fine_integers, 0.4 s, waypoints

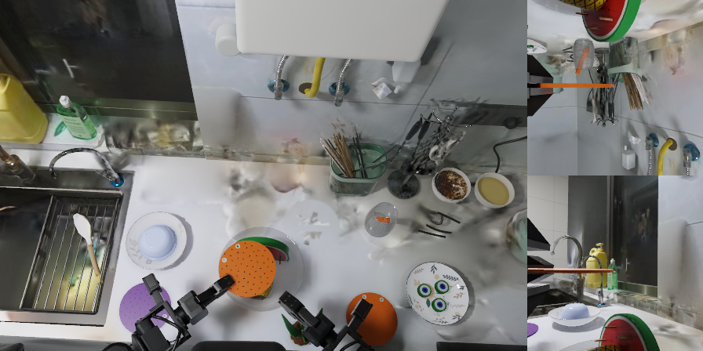R 262 -94 189, 64 77 1, 1 0 -100, 33. L 298 50 184, 65 -76 0, 0 0 100, 4. Camera 52 -26 1252, 45 0 -89, 5 -100 2
26175,-9416,18929,-14979,5326,-5482,3266,29784,4973,18417,15034,5525,5480,409

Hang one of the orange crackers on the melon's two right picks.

27394,-7765,18671,-15054,5376,-5461,3390,29750,4905,18514,15004,5514,5453,0
